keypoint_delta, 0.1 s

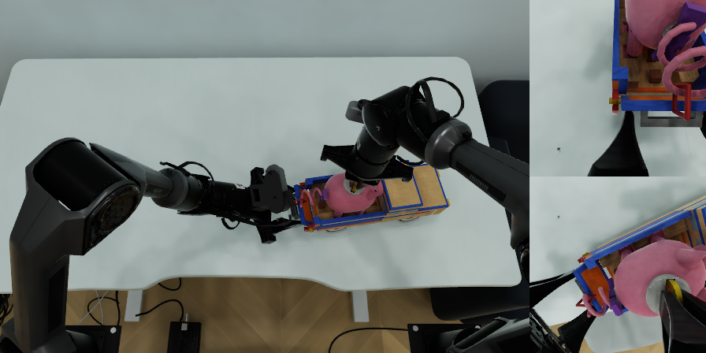R 168 662 285, 0 100 0, 96 1 -28, 4. L 60 758 268, 80 58 13, 16 0 -99, 62. Camera 854, 1 92 40, 100 -1 0

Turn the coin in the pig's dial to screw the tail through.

R500500500504500499496500501 L482487498502500496500500504
